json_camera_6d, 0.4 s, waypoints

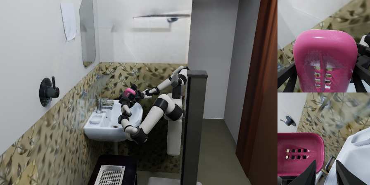R -75 38 1936, -78 8 -62, -50 52 69, 28. L -77 18 1854, 18 -67 72, 85 48 23, 79. Base. Camera 849, 0 -94 -34
{"right": {"position": [-0.075, 0.038, 1.936], "rotation": [-0.378, -0.850, 0.367, -0.500, 0.521, 0.692], "gripper": 0.028}, "left": {"position": [-0.077, 0.018, 1.854], "rotation": [0.497, -0.573, -0.652, 0.849, 0.475, 0.229], "gripper": 0.079}, "base": [0.000, 0.000, 0.000]}

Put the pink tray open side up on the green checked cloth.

{"right": {"position": [-0.103, 0.038, 1.911], "rotation": [-0.376, -0.856, 0.355, -0.515, 0.511, 0.688], "gripper": 0.024}, "left": {"position": [-0.077, 0.019, 1.855], "rotation": [0.497, -0.573, -0.652, 0.849, 0.476, 0.229], "gripper": 0.074}, "base": [0.000, 0.000, 0.000]}
